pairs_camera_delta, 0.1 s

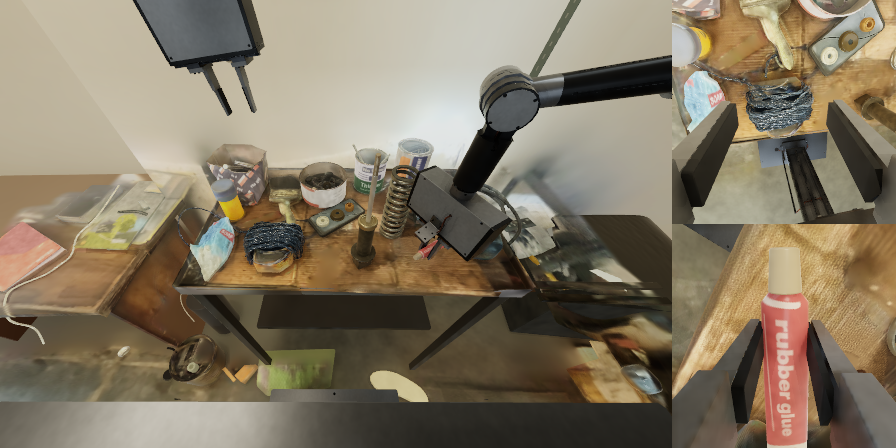R 196 56 489, -3 65 76, -50 -67 56, 18. L -185 -225 437, 13 67 73, 99 -5 -14, 43. Base. Head 0 48. Camera 496, 0 -67 -74

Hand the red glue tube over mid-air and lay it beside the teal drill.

R: position x=+7 y=+35 z=+30 rotation rx=-1.4 ry=+4.2 rz=+5.1 grip=-14 | L: position x=+0 y=+0 z=+0 grip=+1 | base forward=+0 left=+0 turn_left=+0.0 | head pan=+0.0 tilt=-0.1
